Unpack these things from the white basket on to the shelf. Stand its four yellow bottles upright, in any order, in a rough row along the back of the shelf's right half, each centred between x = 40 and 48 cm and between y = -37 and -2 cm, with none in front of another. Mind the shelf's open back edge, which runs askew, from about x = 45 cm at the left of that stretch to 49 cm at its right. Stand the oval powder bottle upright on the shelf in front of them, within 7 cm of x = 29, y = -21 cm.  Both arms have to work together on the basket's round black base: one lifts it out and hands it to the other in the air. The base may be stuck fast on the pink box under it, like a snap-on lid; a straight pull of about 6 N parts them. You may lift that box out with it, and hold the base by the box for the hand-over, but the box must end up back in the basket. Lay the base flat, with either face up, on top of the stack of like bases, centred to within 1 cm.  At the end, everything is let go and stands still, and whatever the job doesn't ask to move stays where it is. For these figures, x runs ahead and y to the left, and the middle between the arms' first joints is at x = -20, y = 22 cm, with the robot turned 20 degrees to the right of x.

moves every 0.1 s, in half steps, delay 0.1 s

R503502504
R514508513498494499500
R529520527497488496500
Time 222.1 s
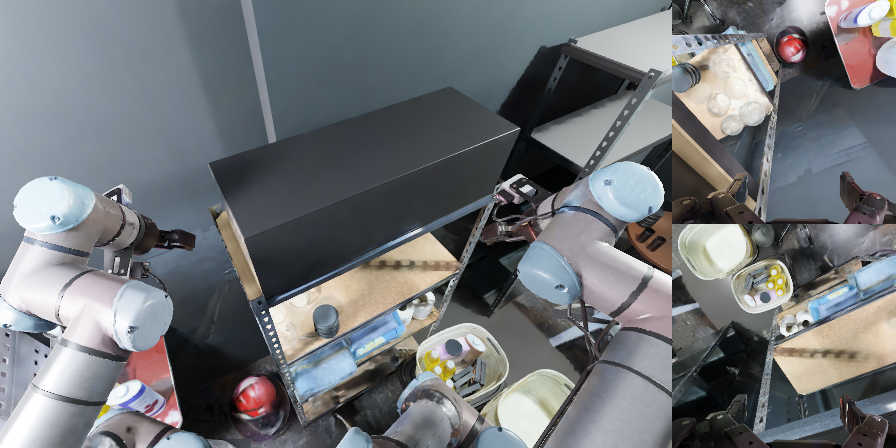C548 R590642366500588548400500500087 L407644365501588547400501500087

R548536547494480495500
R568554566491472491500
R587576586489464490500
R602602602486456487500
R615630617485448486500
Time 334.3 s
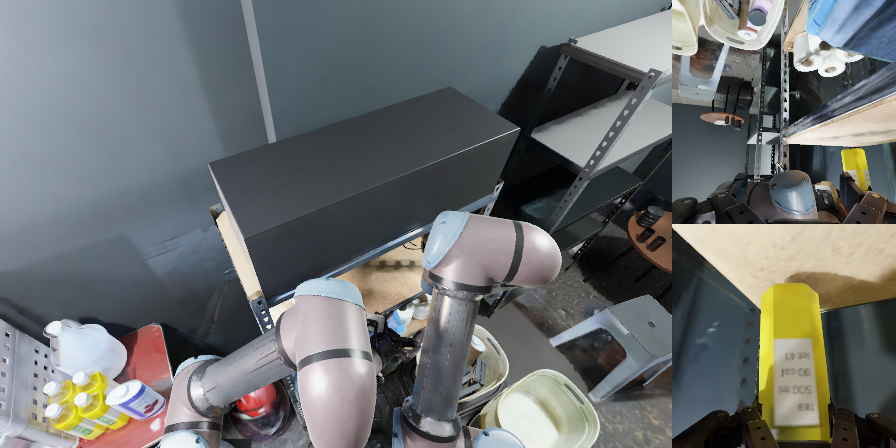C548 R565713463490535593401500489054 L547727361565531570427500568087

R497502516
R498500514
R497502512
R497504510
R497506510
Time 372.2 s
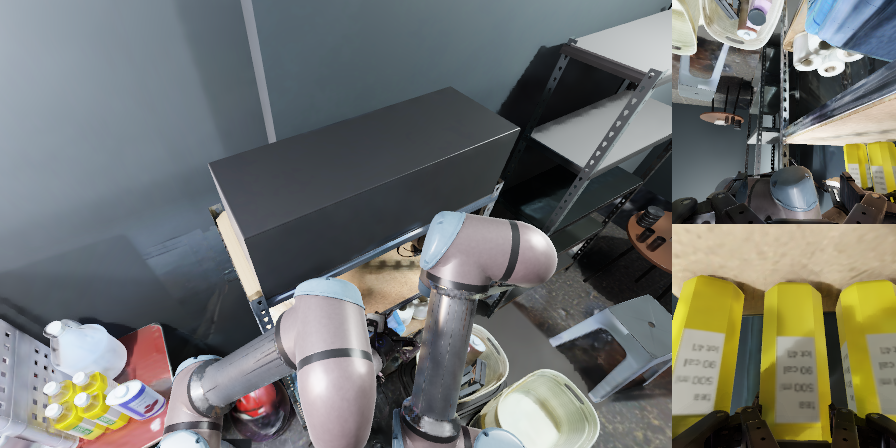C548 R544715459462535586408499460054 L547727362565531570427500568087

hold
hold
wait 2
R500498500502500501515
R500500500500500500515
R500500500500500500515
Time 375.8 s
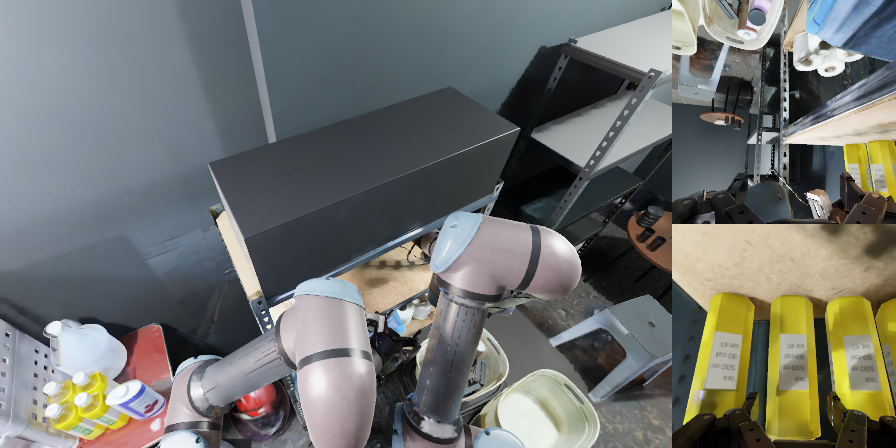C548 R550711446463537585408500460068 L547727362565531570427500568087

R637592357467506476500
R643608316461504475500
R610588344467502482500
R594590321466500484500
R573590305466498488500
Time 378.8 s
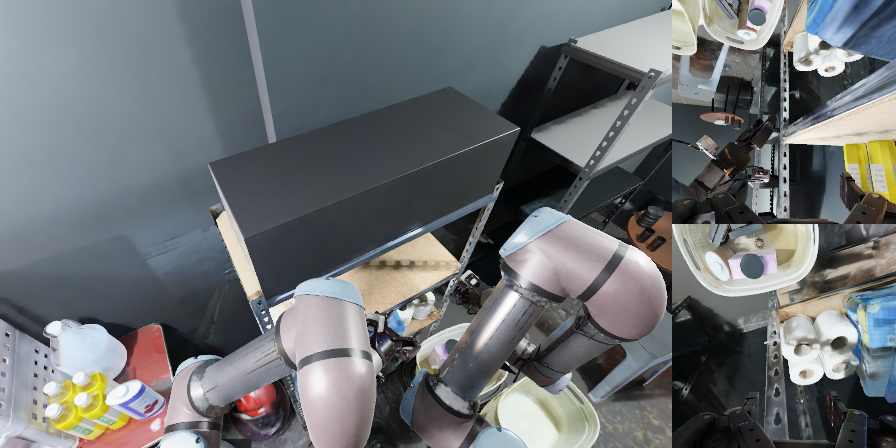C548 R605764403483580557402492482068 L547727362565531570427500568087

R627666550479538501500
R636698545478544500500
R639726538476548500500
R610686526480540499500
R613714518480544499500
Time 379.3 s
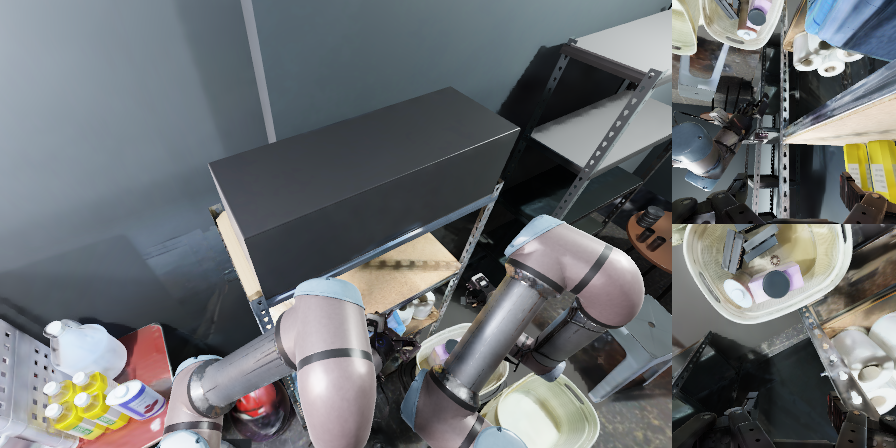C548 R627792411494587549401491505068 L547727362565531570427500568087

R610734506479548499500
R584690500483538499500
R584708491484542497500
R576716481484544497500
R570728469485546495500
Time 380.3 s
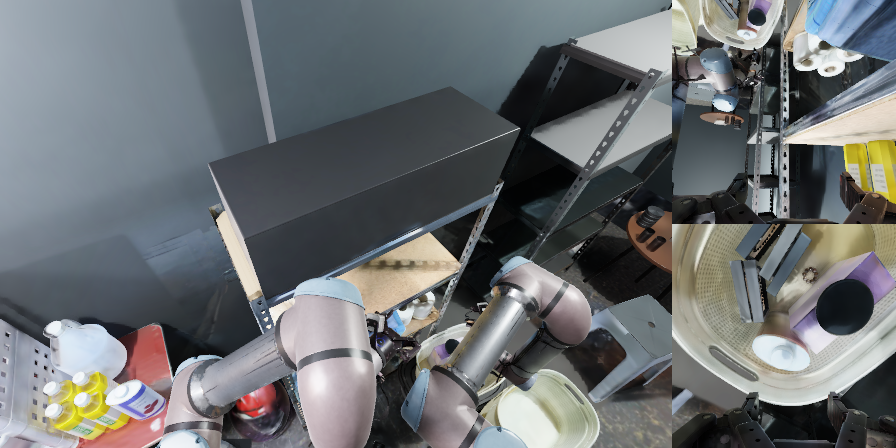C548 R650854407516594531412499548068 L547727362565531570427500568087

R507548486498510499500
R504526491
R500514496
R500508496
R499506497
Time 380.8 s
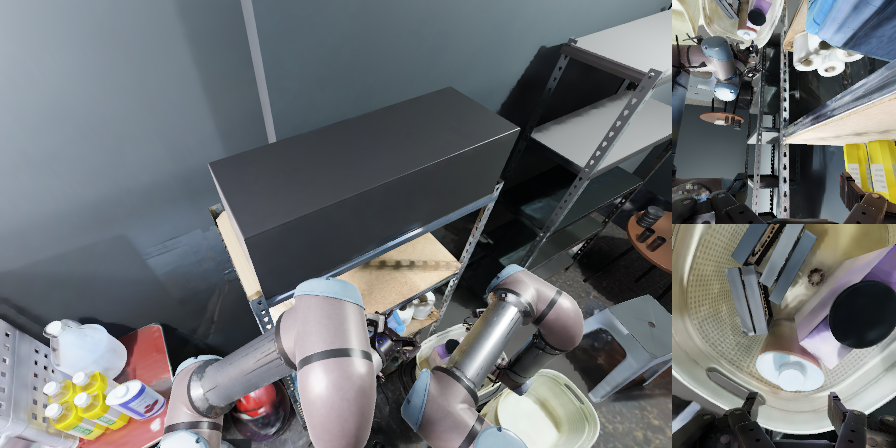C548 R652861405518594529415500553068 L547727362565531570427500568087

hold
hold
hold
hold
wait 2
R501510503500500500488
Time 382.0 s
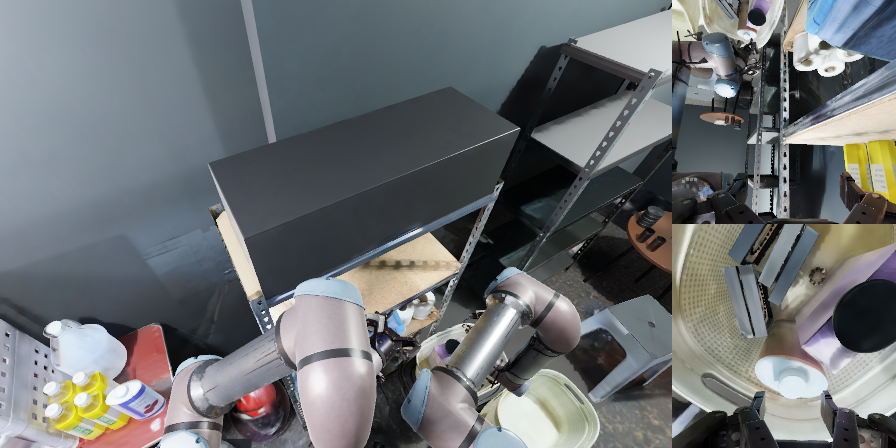C548 R652865405518594529415500553056 L547727362565531570427500568087

R500536500
R498534499
R498528499
R498526499
R498524499
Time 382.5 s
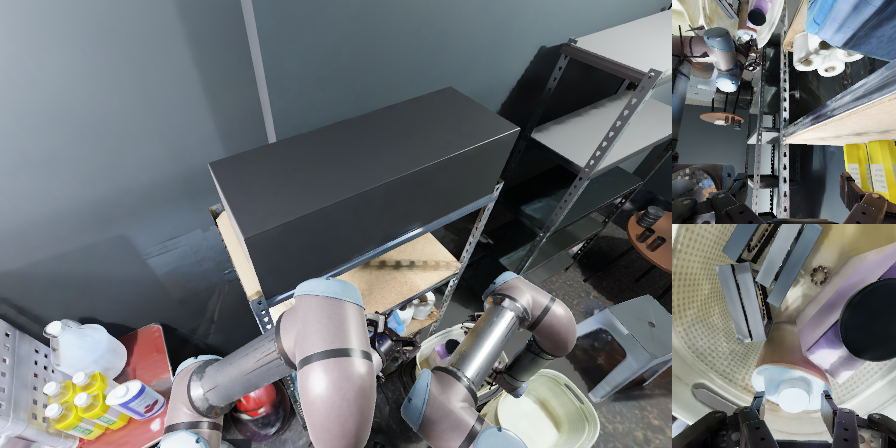C548 R652870405518594529415500553056 L547727362565531570427500568087

R500518500
R500514500500498500460
R500510500500498500460
R500506500500500500460
hold
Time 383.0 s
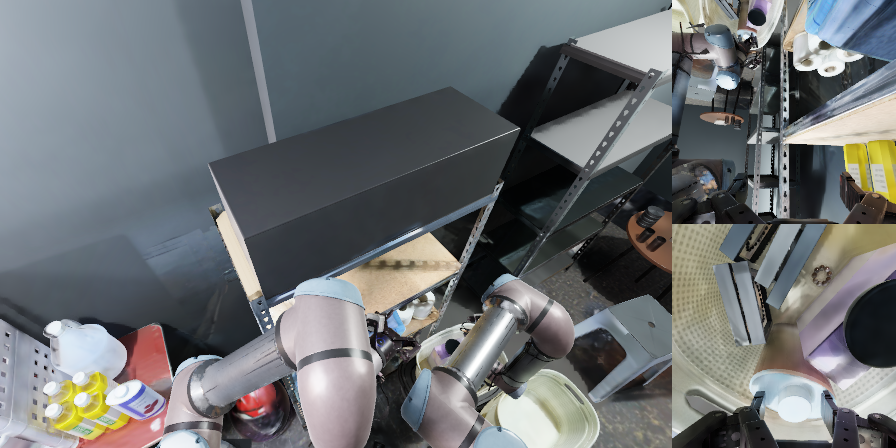C548 R652873405518594530415500553050 L547727362565531570427500568087

R498502499497500501460
R495498497497500501469
R495498497497500501469
R495500497497500501469
R496488498
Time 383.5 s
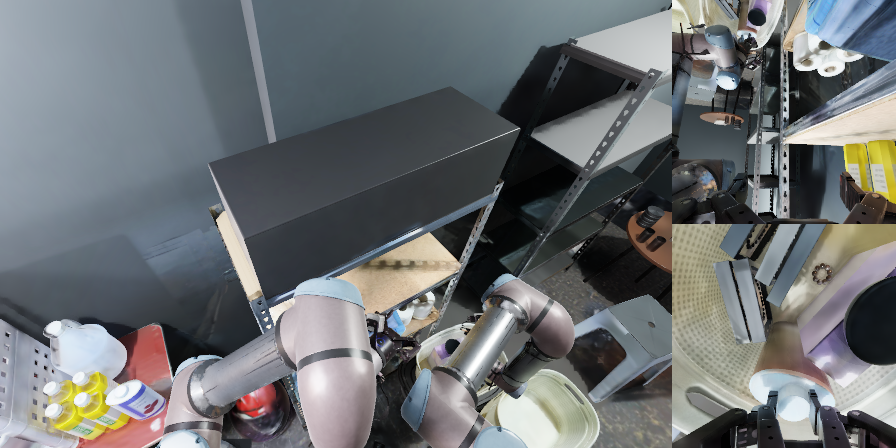C548 R653872406518594529415500553031 L547727362565531570427500568087

R498476499
R500464500
R504454502
R505460504
R503470504
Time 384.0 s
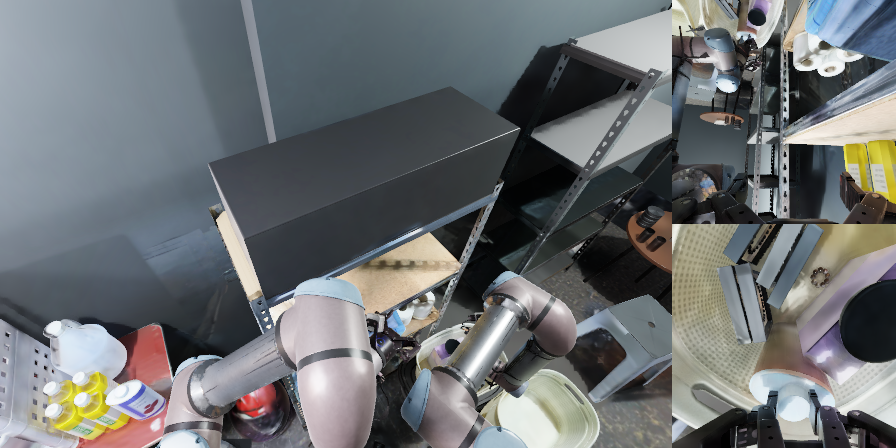C548 R652869405518594529415500553031 L547727362565531570427500568087

R503480504
R503488504
R503492504
R503494504
R503494504
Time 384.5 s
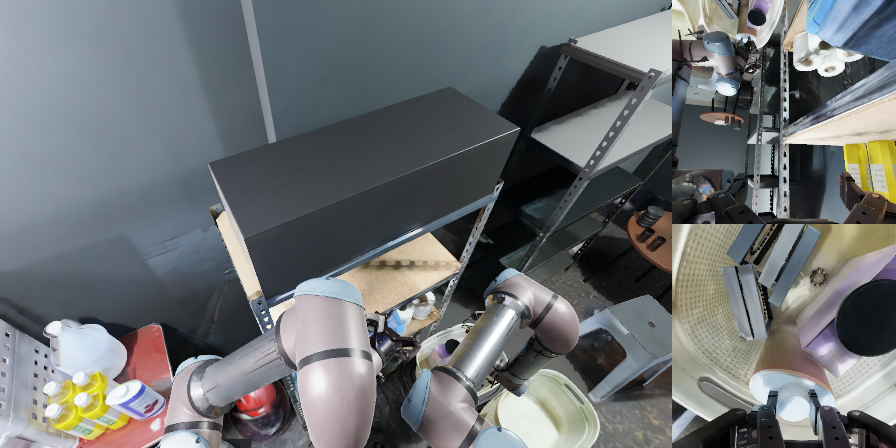C548 R652867405518594529415500553031 L547727362565531570427500568087

R502496501
hold
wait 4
R500494500
R500472500503500499490
R500436500
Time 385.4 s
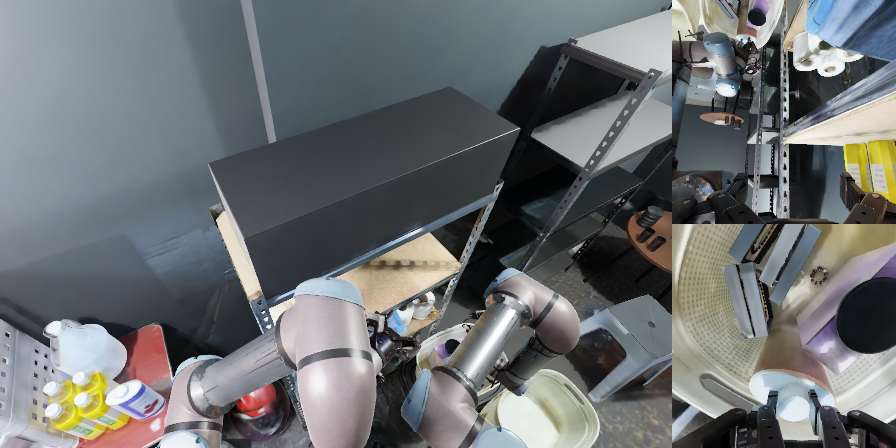C548 R652866406518594529415500553031 L547727362565531570427500568087

R500392500506500496490
R495346496506500496490
R488304488507500495490
R476268475508500493490
R463240462511500492490
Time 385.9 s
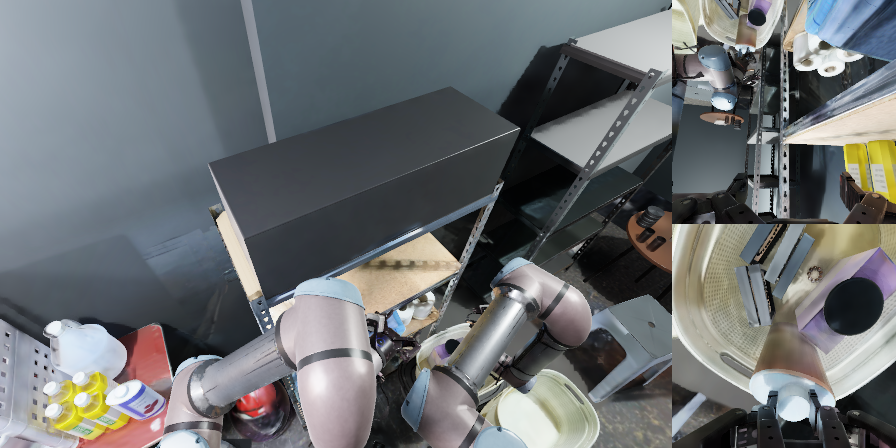C548 R652849405520593531415500553031 L547727362565531570427500568087

R465294466508500493490
R454282453508500493490
R439272438509498491490
R421250420511498492490
R433300432508498493490
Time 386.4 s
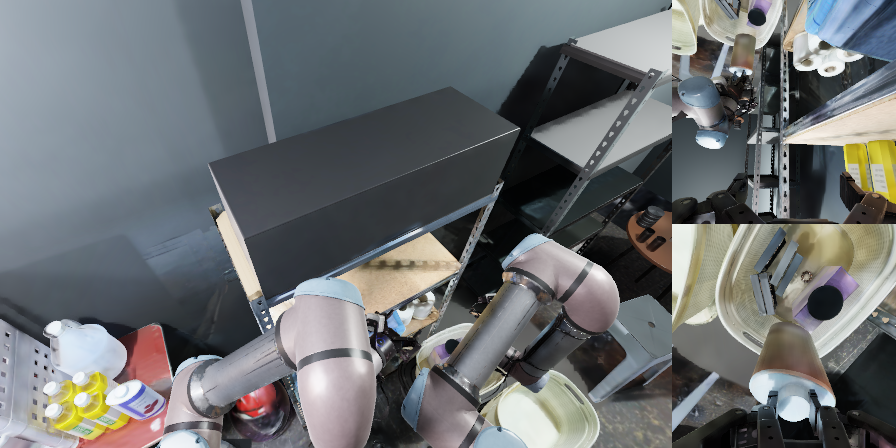C548 R646814399524591535415501553031 L547727362565531570427500568087

R419296419510500494490
R409300408508500493490
R393294394511500492490
R413340414508500493490
R408350410508500493490
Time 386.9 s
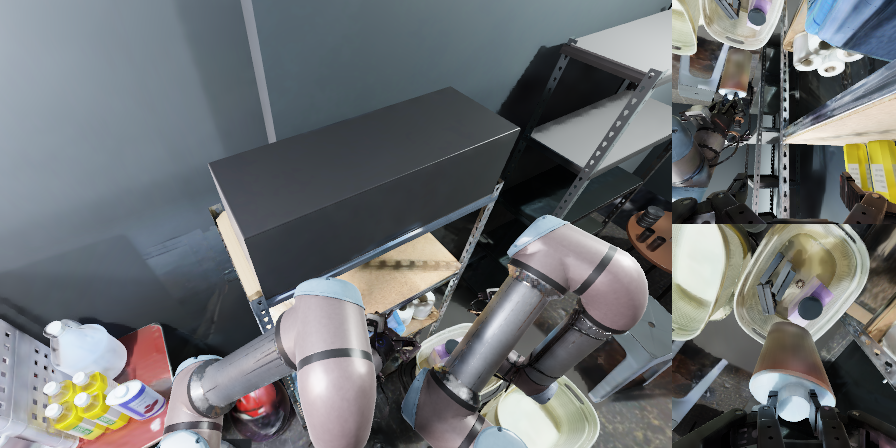C548 R634782386527588540415502553031 L547727362565531570427500568087

R410366410507500495490
R410376410507500495490
R417392418504500495490
R433420435
R456448457
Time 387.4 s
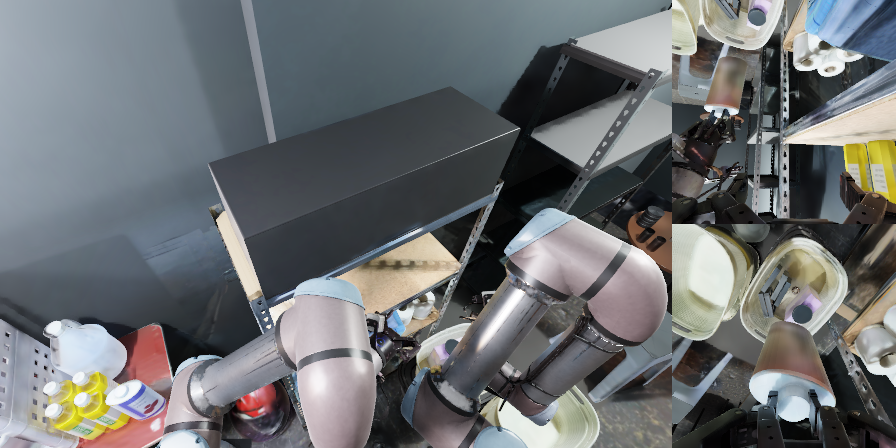C548 R621762373530585543415503553031 L547727362565531570427500568087

R472470475
R485486489
R492494494
R495498497
hold
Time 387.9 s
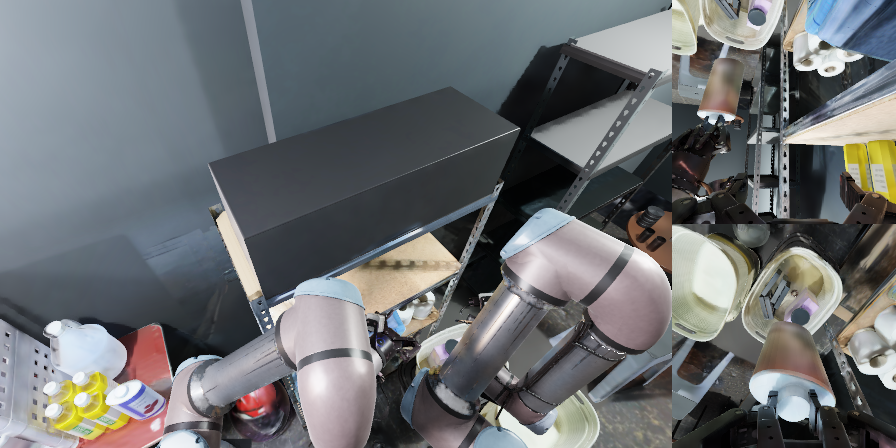C548 R617757369531585543415504553031 L547727362565531570427500568087

hold
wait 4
R502500501500498500490
R500500504500496500490
R500502509498490499490
R499502517496486500490
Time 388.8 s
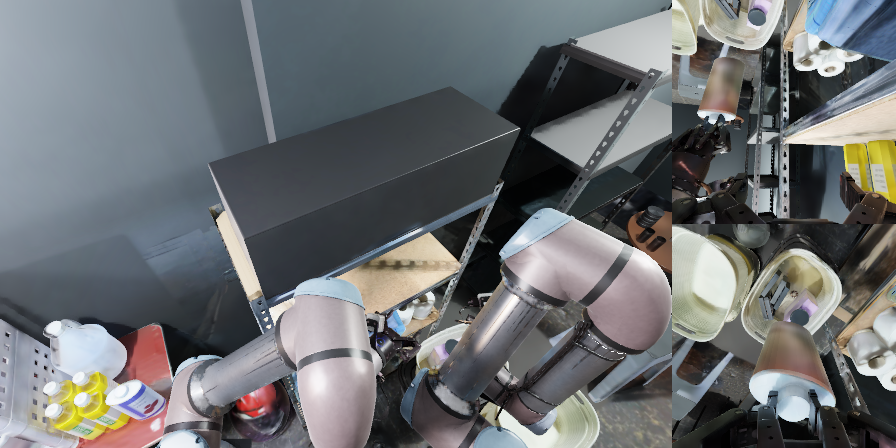C548 R616757369530585543415504552031 L547727362565531570427500568087

R500500524492478498490
R496498531490472497490
R493496539487466498490
R490490544486460498490
R488486548483454499490
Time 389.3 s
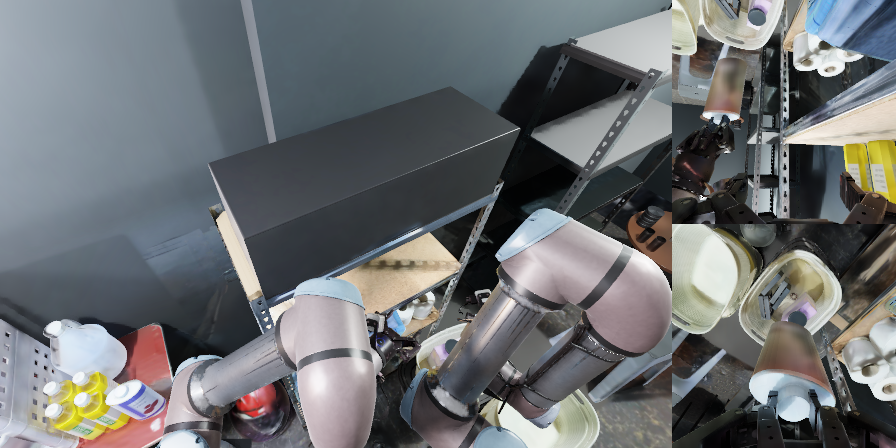C548 R616757372526587543409506542031 L547727362565531570427500568087

R485478550483450499490
R481468553483444499490
R474458554483440499490
R470448554483436499490
R464436552482434500490
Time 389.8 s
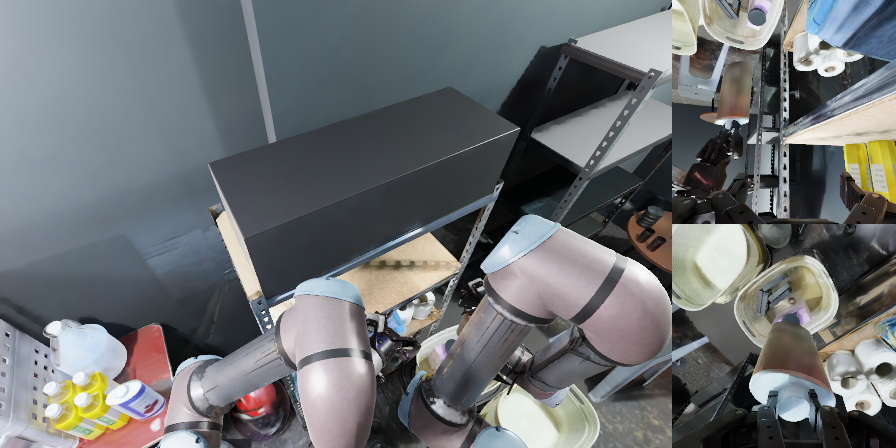C548 R613754380515590540402510515031 L547727362565531570427500568087

R458424546484432501490
R452412541484430501490
R443402535486428502490
R436390527488426503490
R429382519489426504490
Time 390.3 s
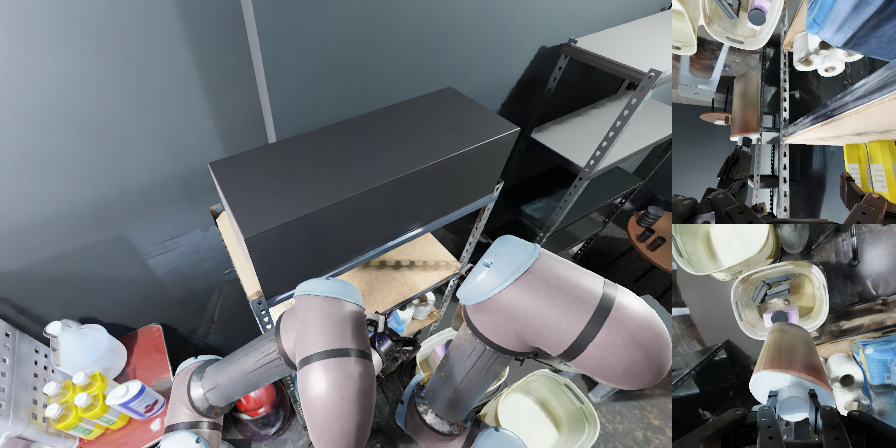C548 R607743387501594534403509479031 L547727362565531570427500568087

R423374508491428505490
R419368499491428505490
R413364487493430505490
R410362479495432506490
R408362469497434507490
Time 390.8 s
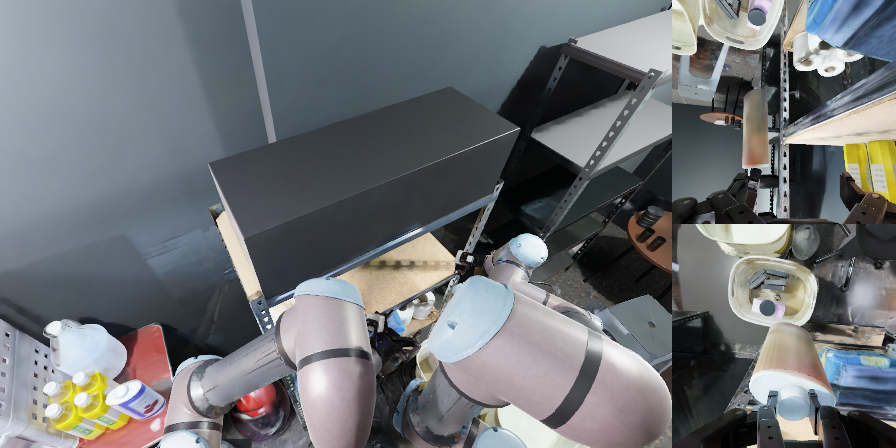C548 R595725388487595527417505444031 L547727362565531570427500568087

R407364462499438506490
R409368454499442506490
R412376452499446506490
R416386449501452507490
R423396448501456507490
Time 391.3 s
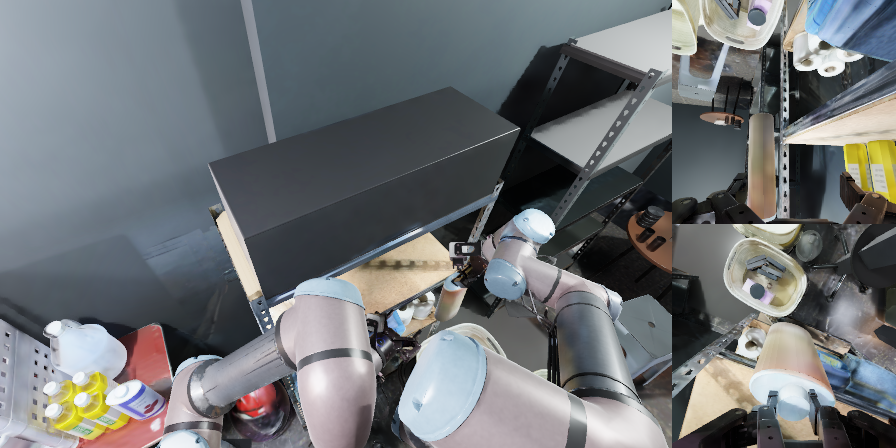C548 R582705382476595520439501421031 L547727362565531570427500568087

R432408452501462507490
R441422456502468505490
R453438464500476504490
R466456473501482503490
R479472483501488503490
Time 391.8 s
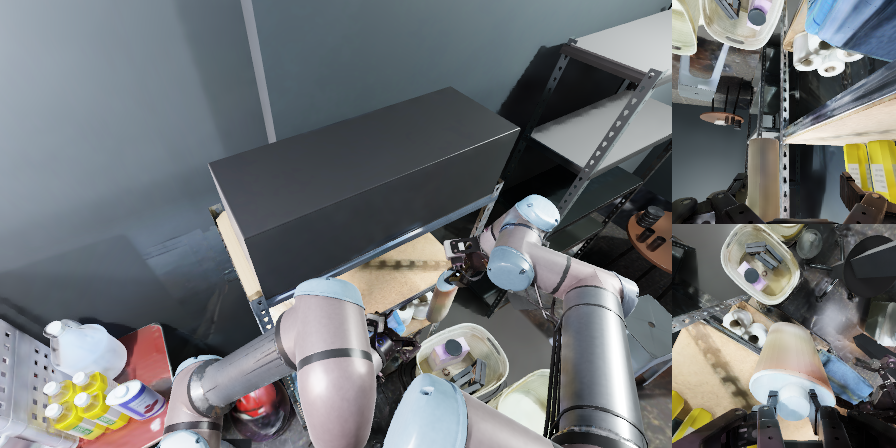C548 R572692375470594515455500411031 L547727362565531570427500568087

R488482492502494501490
R493490497
R496494498
R497496501
hold
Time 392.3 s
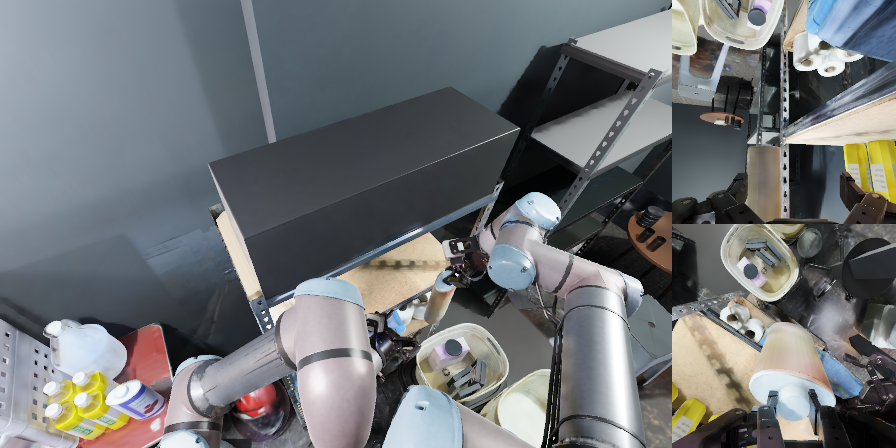C548 R570689373469594514458500409031 L547727362565531570427500568087

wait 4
R489500499 L505500507
R478500500 L514500513
R467500500 L519500520
R458502500 L524500525
R454502498 L525500527
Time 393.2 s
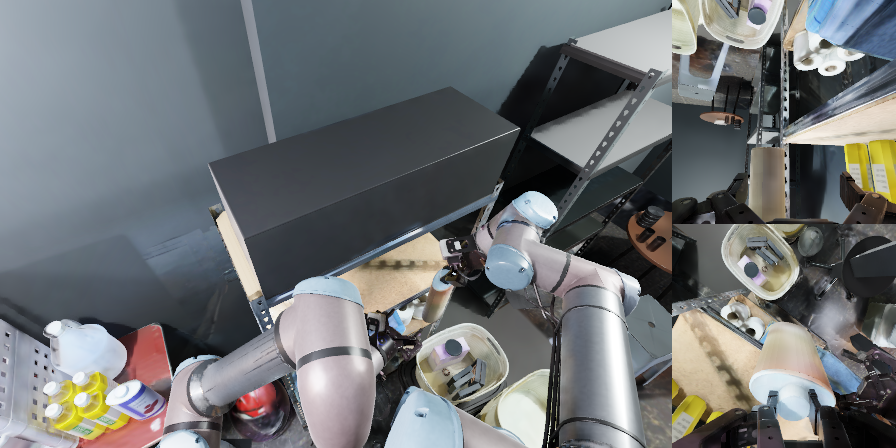C548 R567689374469594515458500409031 L548727363565531570427500568087

R453504497 L525500527
R463502498 L518500522
R470504497 L518502522
R477502498 L518502522
R481504498 L520502523
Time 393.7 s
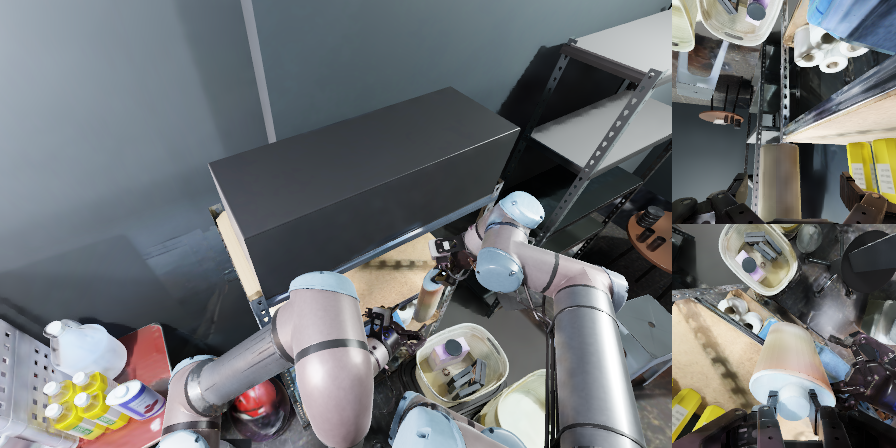C548 R561689374469594515458500409031 L552727366565531570427500568087

R483502499 L520502523
R486502498 L520500523
R487502498 L518500522
R488504497 L517500519
R490504497 L516502518
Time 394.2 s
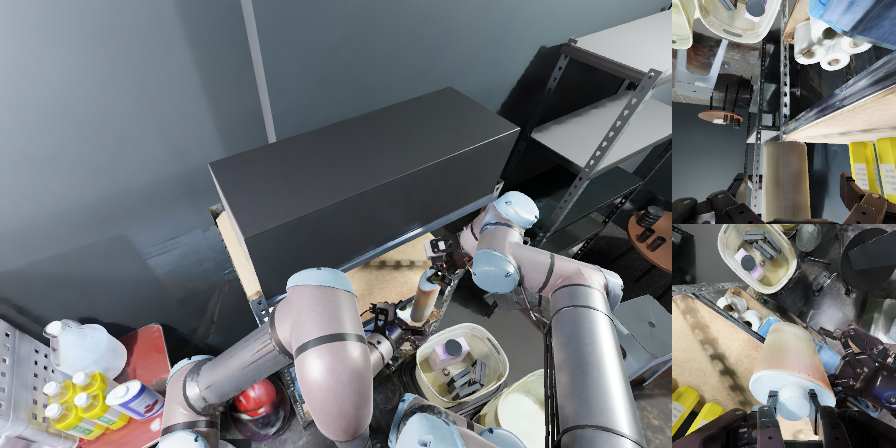C548 R559689374469594515458500409031 L555727369565531570427500568087

R490504497 L515502516
R490504497 L513502515
R492502498 L511502514
R492502498 L510502511
R493502497 L508502511
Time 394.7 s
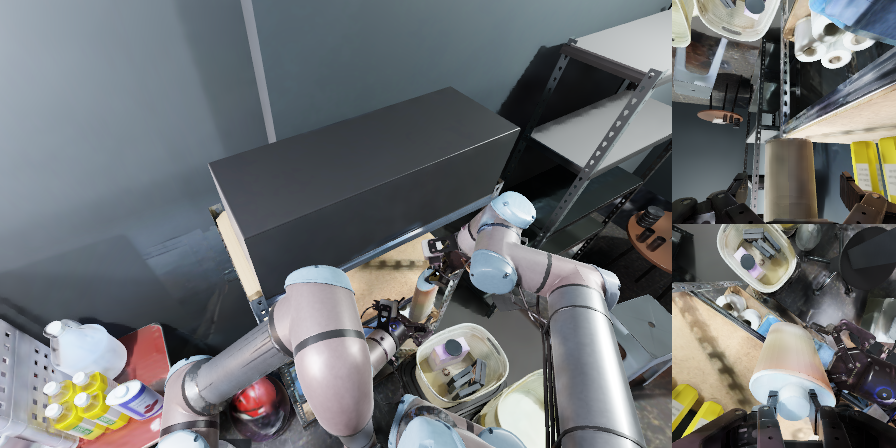C548 R558689374469594515458500409031 L557727372565531570427500568087

R495502497 L507502508
R496502498 L505500507500500500492
R498504499 L505500507500500500492
R499504497 L505500507500500500492
R499504497 L505502507
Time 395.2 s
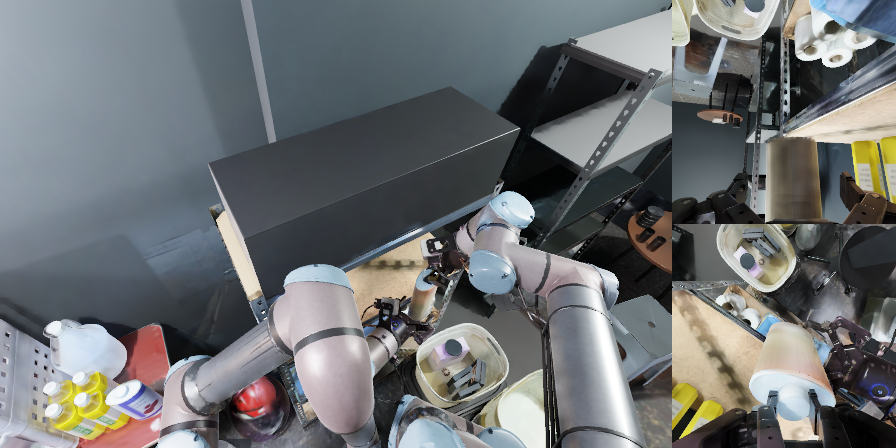C548 R557689374469594515458500409031 L558727373565531570427500568084

R499504497 L505502507
L505502507
L504502506499500502460
L502502505499500502460
L503502504499500502460
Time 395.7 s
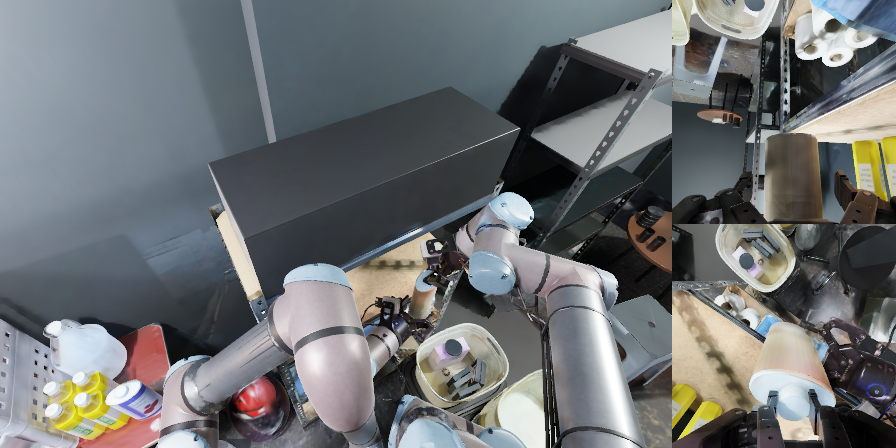C548 R557689374469594514458500409031 L558727374565531570427500568079

L501500503
L501498503500500500460
L501496503501500498460
L499498502501500498460
L499498502501500498460
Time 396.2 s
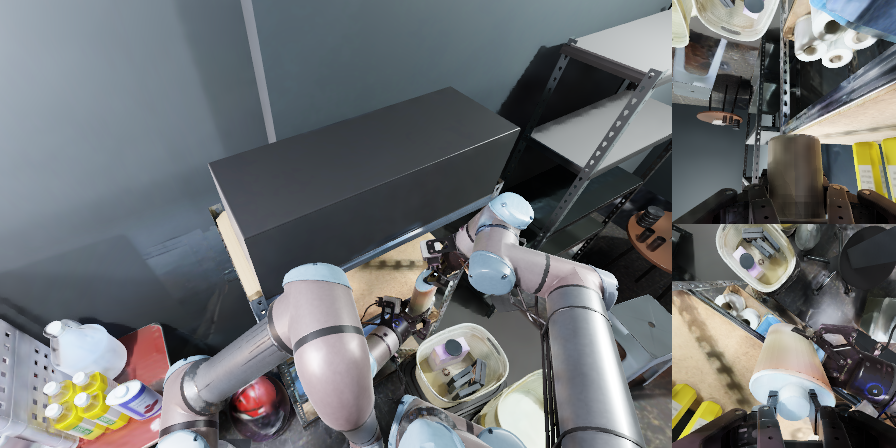C548 R557689374469594515458500409031 L559727374565532570427500568044

R500500500500500500521 L500498500501500498460
R500500500498500499521
R500500500498500499521
R500502500498500499521
R500500500505500513518
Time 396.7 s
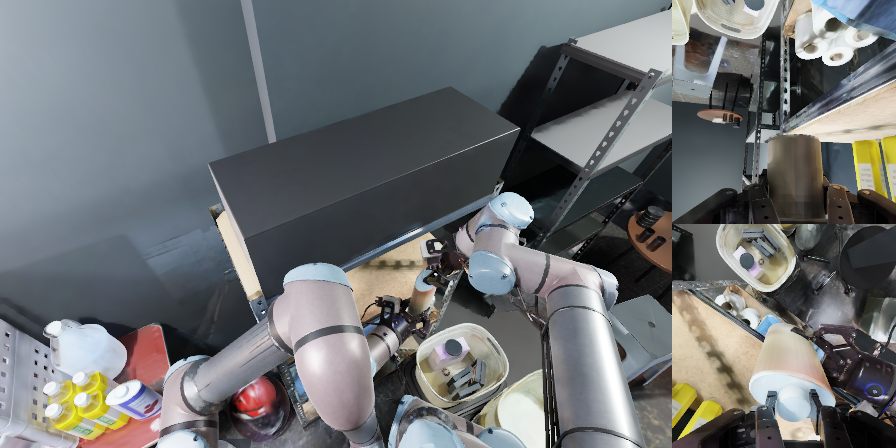C548 R557689374469594514458500409041 L559726374565531570427501568044

R499496502511500528500
R499496502519500540500
R497496501523500549500
R496494503525500554500
R496494503527500555500
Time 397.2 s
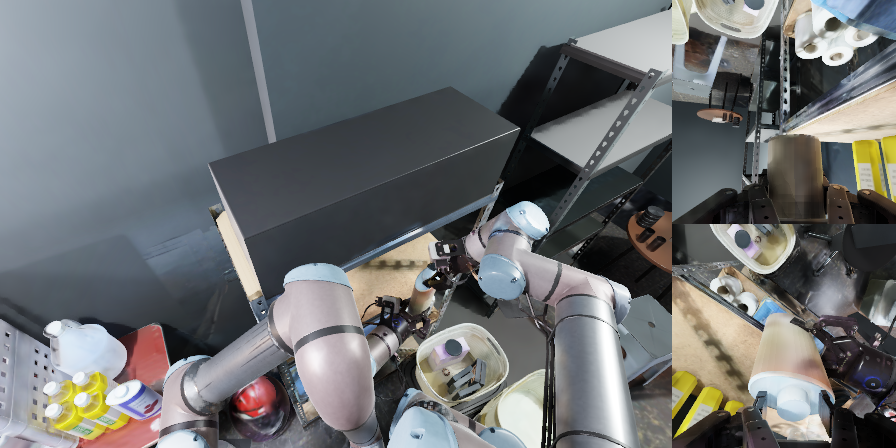C548 R557689374456588519459499409052 L559727374565531570427500568044

R496494503526502557500
R498494504527502555500
R498494504526502557500
R498494504529502556500
R498494504528502558500
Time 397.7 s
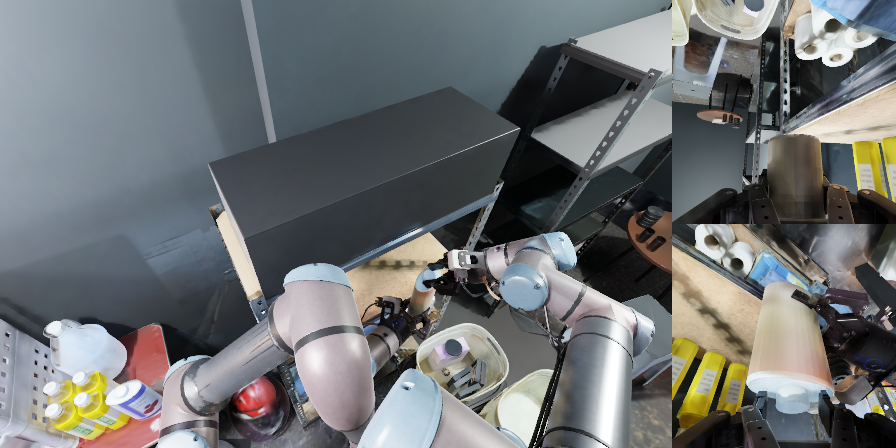C548 R556688374433568529459499409052 L559727374565531570427500568044

R500494504528502558500
R501494503526502557500
R501494503526502557500
R501496503526502557500
R501496503526502557500
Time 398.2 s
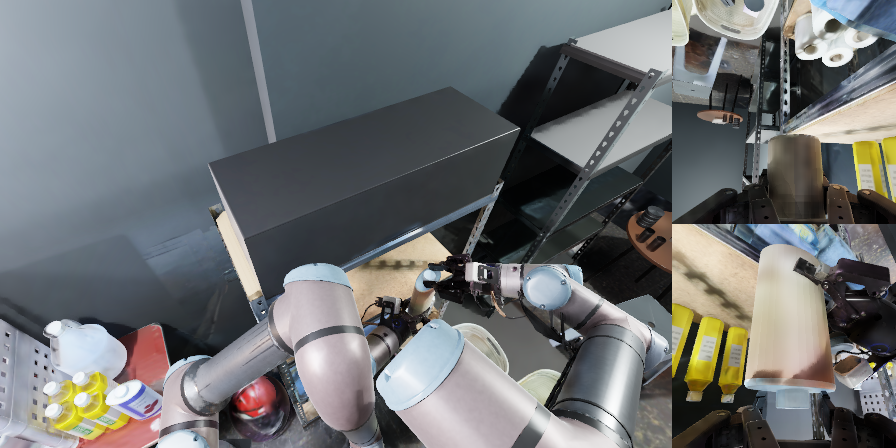C548 R555688374416541537460499409052 L559727374565531570427500568044

R501496503526504557500
R503496504526504557500
R505496504520504543460
R505496504513504528460
R503498504508502515460
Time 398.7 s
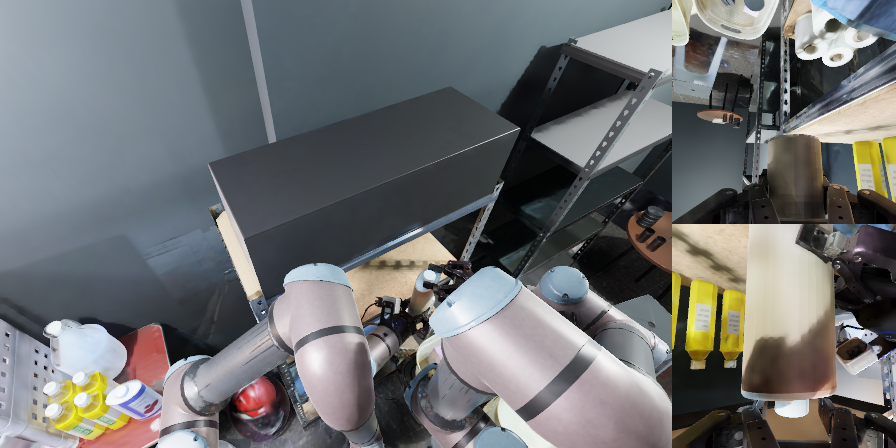C548 R555687374409511540459499409052 L559727374565531570427500568044

R503500504505502507490
R504500502503500504460
R502500501502500501469
R502500501500500500470
R502500501500500500470
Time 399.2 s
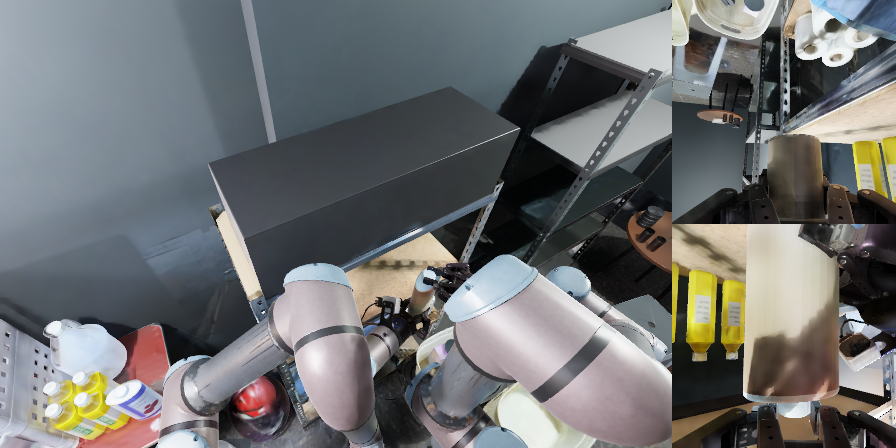C548 R555687374409505541459500409031 L559727374565531570427500568044

hold
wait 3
L500500500500500500540
L500500500500500500540
L500500500500500500540
L499500502500498500540
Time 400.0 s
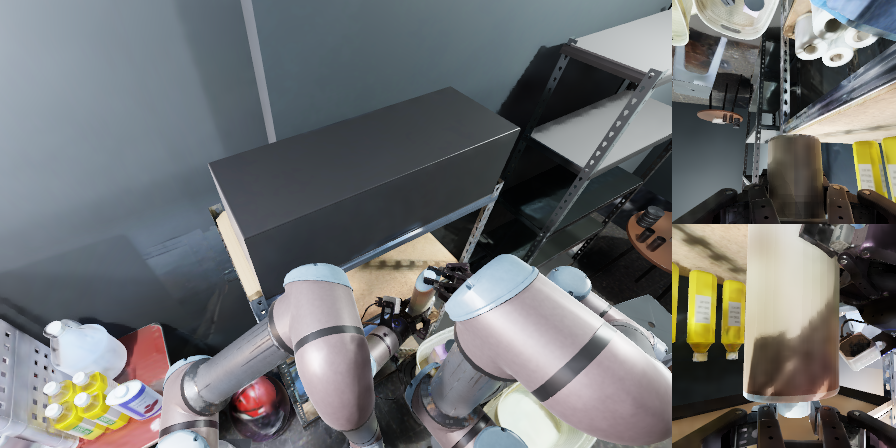C548 R555687374409505541459500409031 L559727374565531570427500568046

L493500492500500500540
L484500483499500502523
L477502474499500502508
L471502468
L468502465
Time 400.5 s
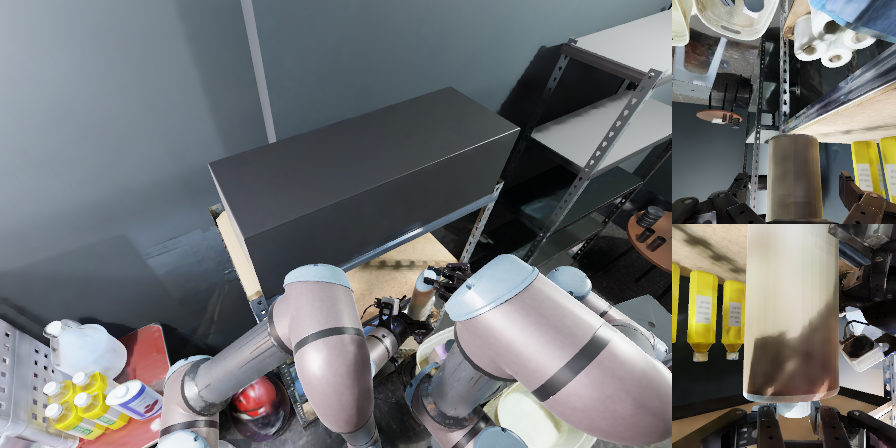C548 R556687374409505541459500409031 L557727373564531570426500568087

L467502462
L468500465
R499502511 L471500468
R500504524 L473500469
R501506536 L474502472
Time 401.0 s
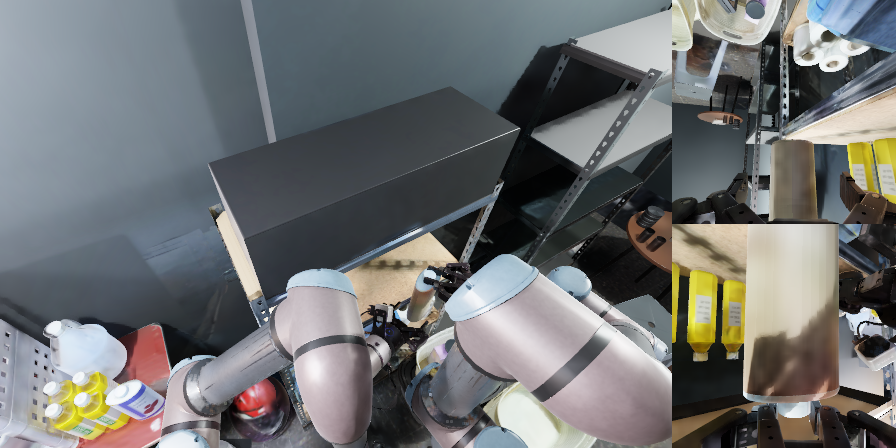C548 R555687375409505541459500409031 L553727368564531570426500568087

R502508543 L475502473
R502510547 L475502473
R501510549 L477502474
R501510549 L477502474
R501510549 L483500481
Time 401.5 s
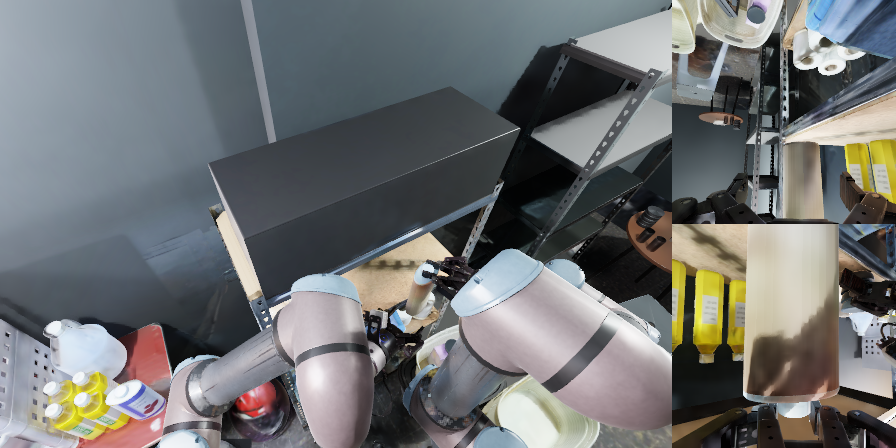C548 R555688381409505541459500409031 L549727364564531570426500568087

R501510549 L489500486
R501510549 L493500492
R501510549 L495502496
R501510549
R500510551
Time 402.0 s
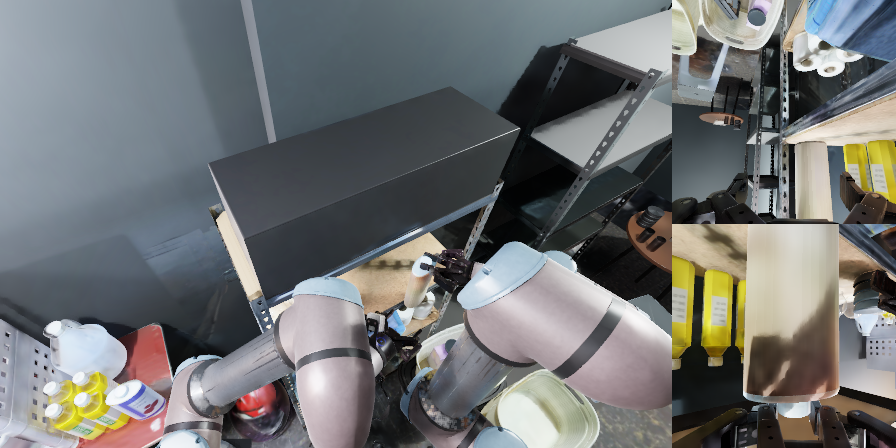C548 R556689388409505541459500409031 L547727362564531570426500568087

R501510549
R501510549
R501510549
R501510549
R501510549
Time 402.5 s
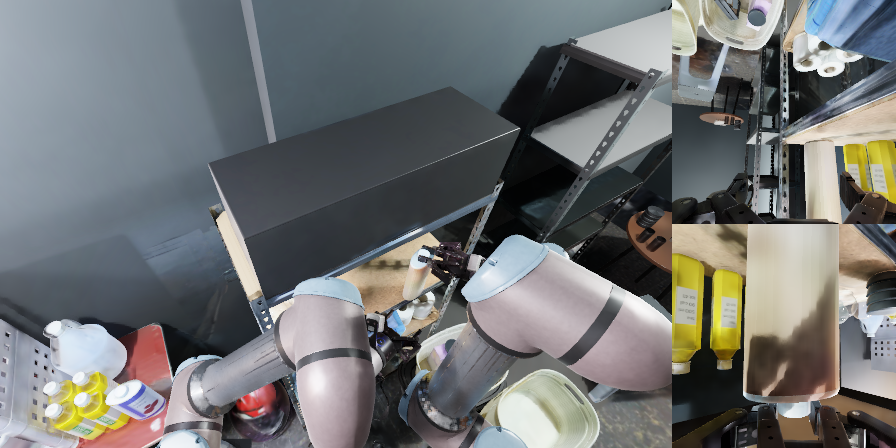C548 R556690395409505541459500409031 L547727362564531570426500568087

R501510549
R500510547
R501508545
R502508538
R502508534
